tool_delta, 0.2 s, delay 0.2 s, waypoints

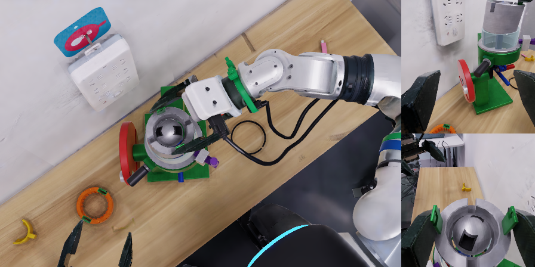R -46 746 166, -84 36 -40, -46 -9 88, 63. L -145 806 15, 26 5 96, 97 0 -26, 69. Camera 1050, 0 98 21, 100 0 0

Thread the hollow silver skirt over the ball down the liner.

R470495497501486511488 L500500500500500500501
